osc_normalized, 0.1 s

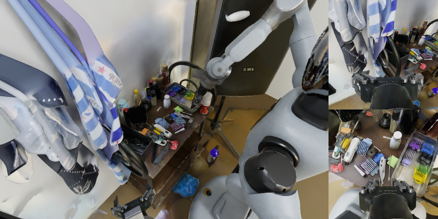R 439 -83 111, 25 14 -96, 49 -87 0, 32. L 295 467 223, 74 -30 -60, -35 -93 3, 102. Camera 61 533 917, 45 -46 -77, -72 -69 0

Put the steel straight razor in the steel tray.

[0.005, 0.011, -0.028, 0.000, 0.000, 0.000, 0.39, 0.000, 0.000, 0.000, 0.000, 0.000, 0.000, -1.00]
